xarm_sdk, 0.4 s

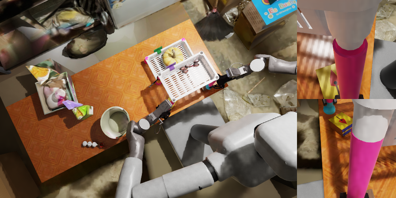R 284 -94 88, 9 85 -51, 98 -17 -12, 20. L 275 188 78, 4 -71 -70, -97 -19 13, 20. Camera 280 312 1258, 8 -4 -100, -46 -89 0
right.set_servo_cartesian([284.0, -94.1, 87.8, -167.1, -58.3, 69.2])
right.set_gripper_position(242)
left.set_servo_cartesian([275.4, 188.3, 78.3, 169.3, -44.5, -71.7])
left.set_gripper_position(248)

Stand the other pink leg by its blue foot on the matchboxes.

right.set_servo_cartesian([283.9, -94.2, 87.8, -167.1, -58.3, 69.2])
right.set_gripper_position(0)
left.set_servo_cartesian([279.1, 176.6, 82.7, 168.8, -48.4, -70.9])
left.set_gripper_position(0)
